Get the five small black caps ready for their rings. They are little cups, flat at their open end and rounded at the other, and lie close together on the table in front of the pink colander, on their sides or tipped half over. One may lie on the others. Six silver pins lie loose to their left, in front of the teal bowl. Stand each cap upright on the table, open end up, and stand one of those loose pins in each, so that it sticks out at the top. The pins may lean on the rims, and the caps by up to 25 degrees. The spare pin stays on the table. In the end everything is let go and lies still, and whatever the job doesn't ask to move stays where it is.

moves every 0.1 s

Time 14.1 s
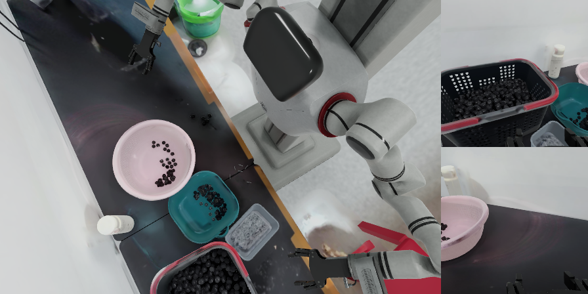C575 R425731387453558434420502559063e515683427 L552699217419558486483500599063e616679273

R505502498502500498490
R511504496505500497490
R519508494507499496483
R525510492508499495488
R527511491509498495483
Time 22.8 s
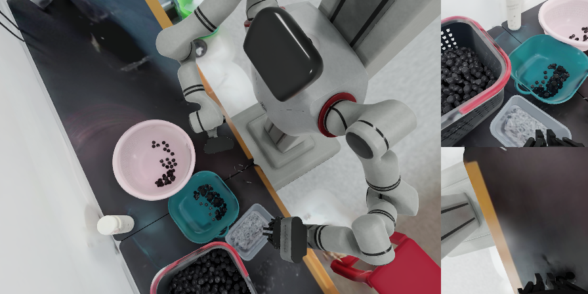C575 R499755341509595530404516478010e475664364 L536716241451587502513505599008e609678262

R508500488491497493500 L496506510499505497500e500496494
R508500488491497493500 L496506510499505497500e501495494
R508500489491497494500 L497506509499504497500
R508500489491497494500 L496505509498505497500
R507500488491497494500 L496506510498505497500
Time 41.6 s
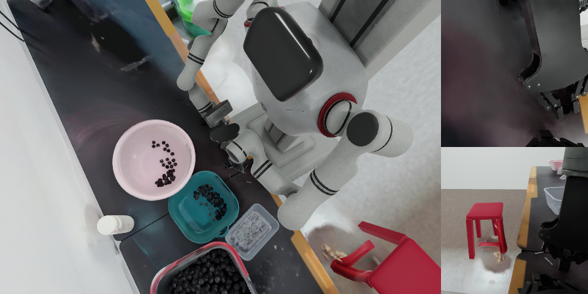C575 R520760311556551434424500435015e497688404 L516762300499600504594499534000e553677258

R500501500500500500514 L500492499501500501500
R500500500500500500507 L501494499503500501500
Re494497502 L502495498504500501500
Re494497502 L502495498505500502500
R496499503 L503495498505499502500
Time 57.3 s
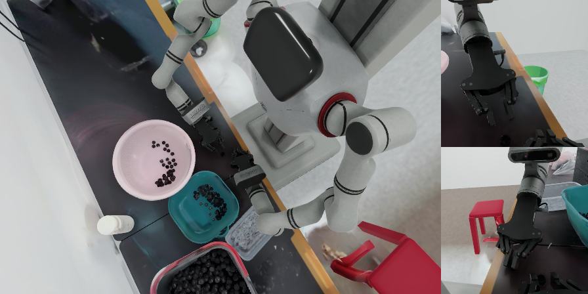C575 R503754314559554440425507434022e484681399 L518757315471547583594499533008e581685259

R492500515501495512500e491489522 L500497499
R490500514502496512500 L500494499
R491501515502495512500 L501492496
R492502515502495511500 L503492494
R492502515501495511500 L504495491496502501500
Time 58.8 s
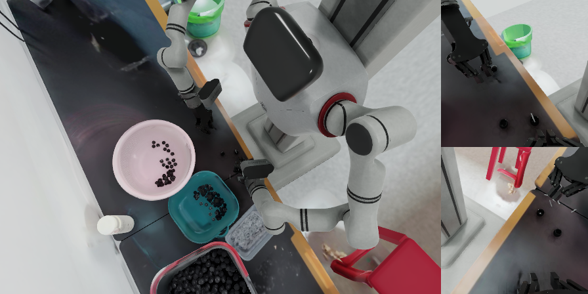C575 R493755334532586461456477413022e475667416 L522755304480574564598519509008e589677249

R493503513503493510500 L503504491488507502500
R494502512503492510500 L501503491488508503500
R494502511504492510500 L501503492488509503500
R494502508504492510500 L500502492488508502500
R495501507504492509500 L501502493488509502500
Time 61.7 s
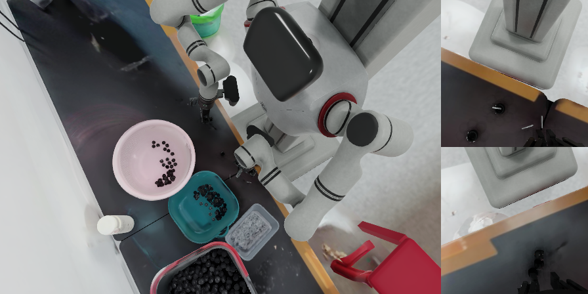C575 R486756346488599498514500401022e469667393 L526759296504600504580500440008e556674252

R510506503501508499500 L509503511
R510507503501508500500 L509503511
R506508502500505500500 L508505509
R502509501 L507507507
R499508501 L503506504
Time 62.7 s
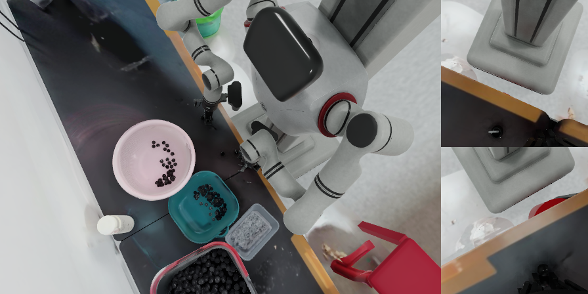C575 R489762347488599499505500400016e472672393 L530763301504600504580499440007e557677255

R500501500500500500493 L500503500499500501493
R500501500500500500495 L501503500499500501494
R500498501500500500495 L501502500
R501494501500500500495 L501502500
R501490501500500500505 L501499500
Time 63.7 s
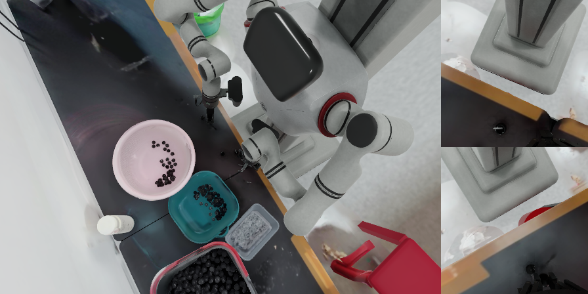C575 R492756344495599491504491400015e471669397 L529760301502600505581501441000e557677254

R507496492491505491500 L493492500506491504500
R508497492491506491500e508501530 L493493501507489504500
R509498492491506491500e510502528 L492494501508489504500
R509500493492507490500 L492495501509489503500
R508500492492507490500 L491496501509488503500
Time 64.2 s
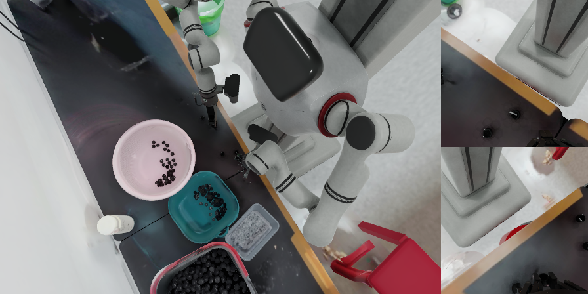C575 R498754339510596475493475403015e474669411 L525756302493598518589514457000e567676249

R507500492493508491500 L490496501509488503500
R508501492494509490500 L491496502509489503500
R508501491494509490500 L492497502509489503500
R508501491494509490500 L493498501509489502500
R508501491494509490500 L493498500509489502500
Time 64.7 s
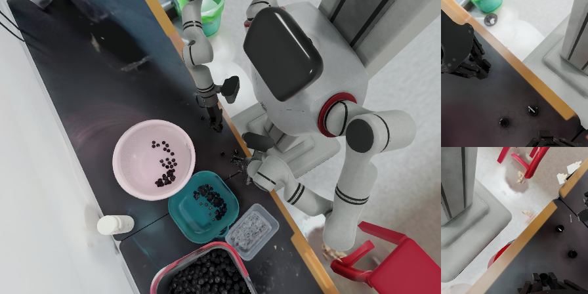C575 R503754333523588460472466410015e479670419 L520754303482593533595525481000e579677248

R507501492495509490500 L494499500510489502500
R507501492496509489500 L495499500510489501500
R506501492497509489500 L496499500510489500500
R505500492497509489500 L496499501510490501500
R505499493496509489500 L496500500510490500500
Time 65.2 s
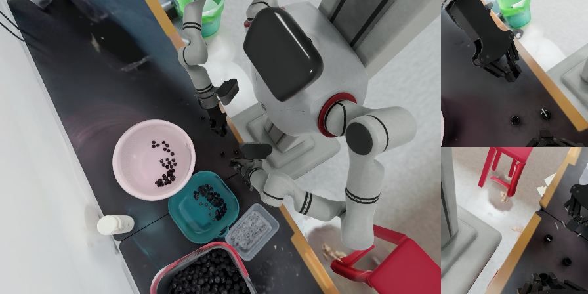C575 R507755330533580450453468418015e483672422 L517753304474585545596528503000e588677249

R504500494497510489500e512506506 L497500499511490500500
R504500495498510488500 L496499499511490500500
R504500495498509488500 L497499499511490499500
R502500496498509488500 L496498500511490500500
R502499496498509488500 L497499500512490499500e512505511
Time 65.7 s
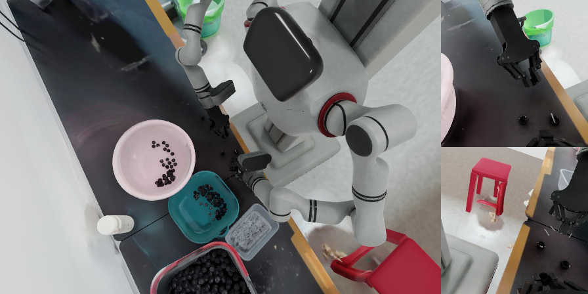C575 R509755327540570441435476428015e488674424 L515753304465575556594525524000e595678251

R503499496499508487500 L497499501512491499500
R504499496499508487500 L497499502512491498500
R503499495500508488500 L497499502512492498500
R503500496500508488500 L497498502512492498500
R502499496500508488500 L497498502513492498500
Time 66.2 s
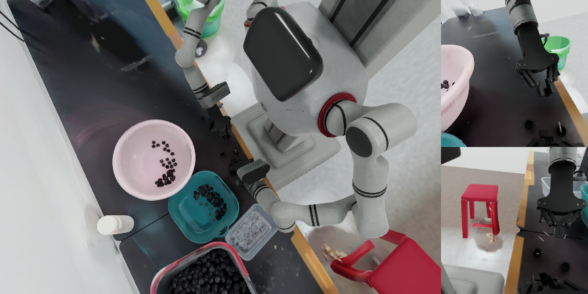C575 R510755326546560435422492438015e492678422 L513752305458563565589516542000e597680256

R503499497500507487500 L497498502513493498500
R503499496500507487500 L497498502513493497500
R503499495501507487500 L497498502513494498500
R503498495500506489500 L496498501511495498500
R502498495500505491500 L496497502510496498500
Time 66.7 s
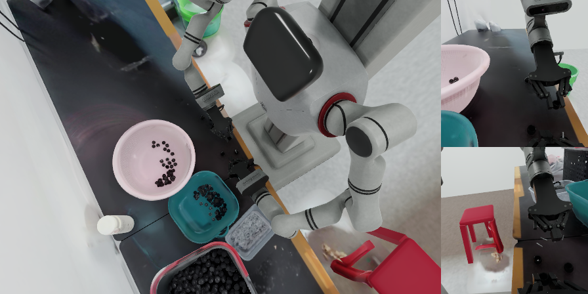C575 R512755324550551430416511447015e494681419 L512752305453550573584502554000e594683259

R501499497500503494500 L497497502506498499500
hold
hold
hold
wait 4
R501504499 L497500503
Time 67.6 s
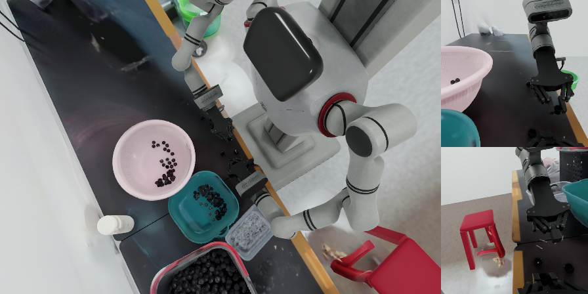C575 R512755323551549429415514449015e494682418 L511751306452547574584499555000e592684260

R502508497 L494500506
R503508496 L492501509
R503507496 L491503510
R502506498 L490503510
R501505499 L491503509
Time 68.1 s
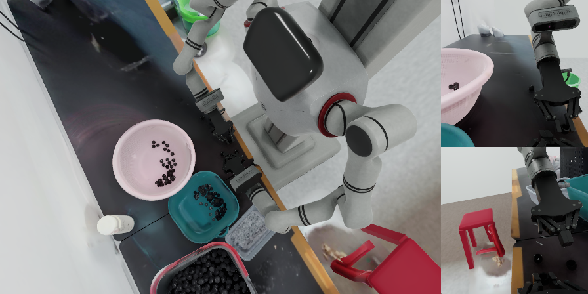C575 R513759322551549429415514449015e495684415 L506751310452547574584499555000e590685261

R500504500 L492504509
R500503500 L492505509
R500501499500500500514 L493506507
R501500499500500500507 L495506505
L498507503
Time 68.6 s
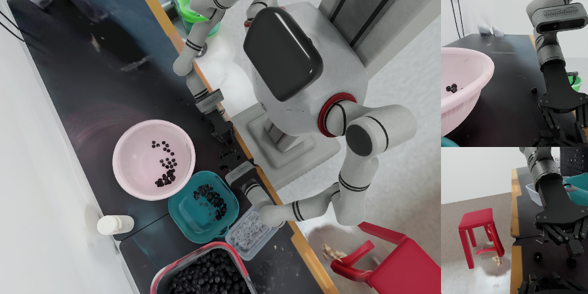C575 R513760322551549429415513449024e495684414 L503753314452547574584499555000e587687263

L499506501
R499498502 L500507499
R498495503 L500507499
R496492506 L501506499
R495490508 L500504499
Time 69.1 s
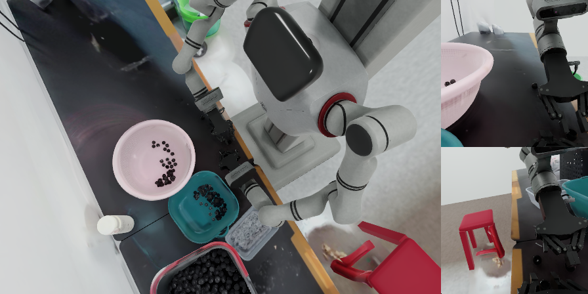C575 R513757323551549429415514449022e495683416 L503757313452547574584499555000e585687264

R495493509503500501500 L500503499500500500514
R494496509505500502500 L500501500500500501508
R494498510507500503500 L500500500500500501505
R493499511508501503500
R493500510507500504500 L501498500
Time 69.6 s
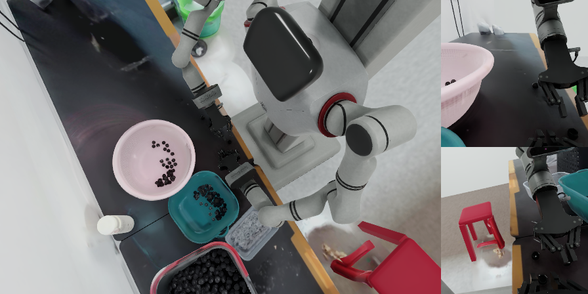C575 R510754326549557434414517451022e491678421 L503757313452547574584500555008e585687264

R492500511507500504500 L501496499
R492500510508500504500 L503494497e507495492
R492501510508500504500 L505493495e508494490
R493501510507500504500 L506496491497499498500
R493501510507501504500 L509500488494499496500
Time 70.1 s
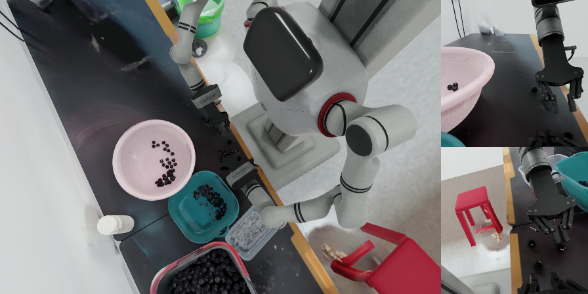C575 R507753330544568441412519455022e485672424 L504753312452549573583499555008e588685260

R492501510508500504500 L512502487492500495500
R492501510508500503500 L512503487492499494500
R492501510507500504500e492492500 L511503487492499494500
R493501510507500504500e494493500 L511503487492499494500
R493501510507501504500 L511503487492499494500
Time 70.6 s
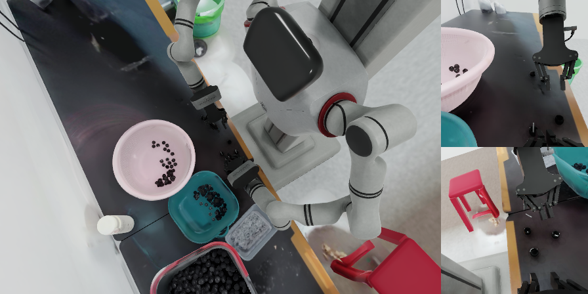C575 R504754335540577450411520460022e481668424 L510753307457562565582496557008e594680254

R492501509507501504500 L512504487492499494500
R493502510507500503500 L511504487492498494500
R493502509507500503500 L510503488493498494500e506494495
R493502510508500504500 L510503488493498494500e505495496
R493501510507500504500 L512503488493497494500
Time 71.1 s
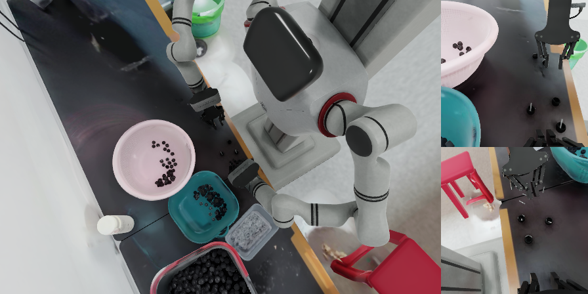C575 R501754339535585460409520465022e476665421 L515754301463574556578493562008e596676251

R493502509507500504500 L512503489494497494500
R494502509508501504500 L512504488494497493500
R495501507507501504500 L512504488494497493500
R496501507507500503500 L511503489494497494500
R497501506507500503500 L511503489494497494500
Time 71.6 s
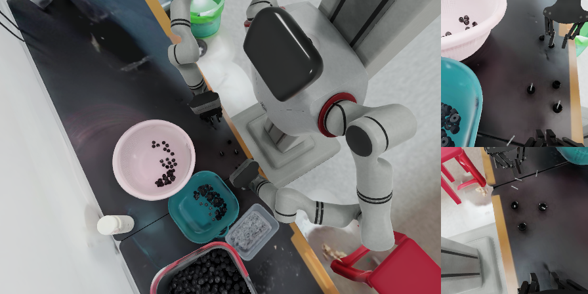C575 R498755343528591471407519470022e473663417 L520756296469583546572489569008e597674248

R497501504507500504500 L511503489494496494500
R498501504507500504500 L511503489494496494500
R498501504506501503500 L512503489495496494500
R498501504506501503500 L512503489495495494500
R498500504507501504500 L511503489495495494500
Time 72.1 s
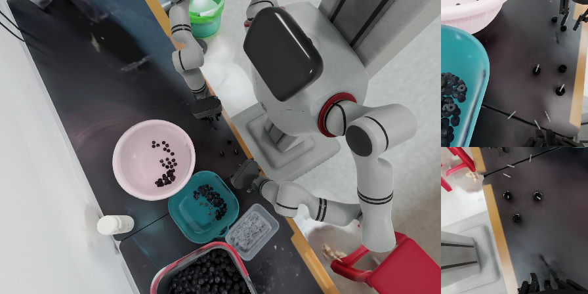C575 R497755345522596482405517476022e470663410 L526757291475590536563488576008e597674248

R498500502507500504500 L509503491495495495500
R498500502507500503500 L508502492495495495500
R498501503507501503500 L507501495495495495500
R498501503507501504500 L506501495495495495500
R498501503507501504500 L504501496496495495500
